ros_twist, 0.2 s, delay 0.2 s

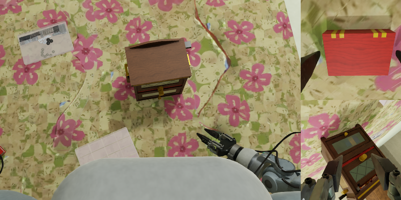R 242 -190 169, 57 66 -49, -43 74 51, 44. L 207 656 9, 0 0 -100, 69 72 0, 101. Camera 97 6 1200, 26 0 -97, -2 -100 0

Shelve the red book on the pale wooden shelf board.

right_twist: {linear: {x: 0.000, y: 0.000, z: 0.000}, angular: {x: 0.00, y: 0.00, z: 0.00}}
right_gripper: {position: 0.045}
left_twist: {linear: {x: 0.000, y: 0.000, z: 0.000}, angular: {x: 0.00, y: 0.00, z: 0.00}}
left_gripper: {position: 0.060}
